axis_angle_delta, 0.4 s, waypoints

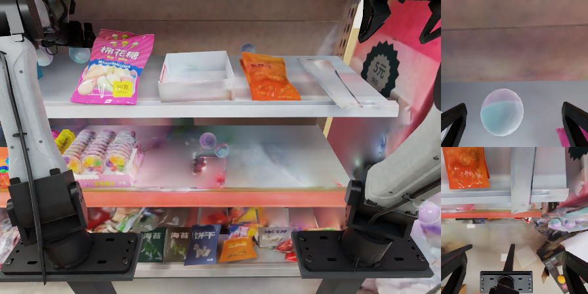R 190 -284 494, 48 1 -88, -1 -100 -2, 98. L 603 429 380, 92 2 -38, 1 -100 -2, 98. Camera -249 2 598, 80 -2 -60, -1 -100 1

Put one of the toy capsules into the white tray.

right position: 0.0 0.0 0.0
left position: 2.5 1.5 -2.0; rotation: 0.45 0.74 -0.50 11.5
